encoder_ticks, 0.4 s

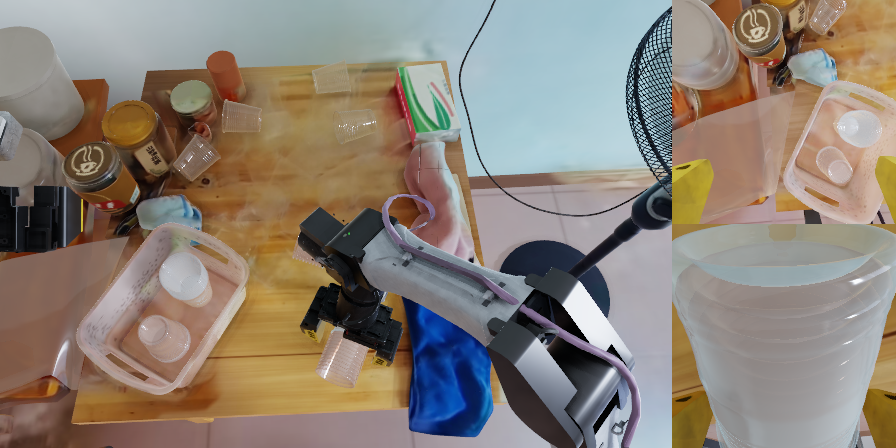R joints 47 124 90 -66 -20 66, 204 0 33, -36 12 -93, -34 -94 1, 83. L joints 13 78 98 -82 5 12, 281 358 307, 47 1 -89, -1 -100 -1, 94. Camera 45 10 795, 43 1 -90, 3 -100 0
2587,3454,3075,1296,1818,2800,83,2192,2934,3157,1111,2108,2186,94

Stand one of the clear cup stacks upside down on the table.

2588,3454,3072,1299,1818,2801,82,2192,2934,3157,1111,2108,2186,94
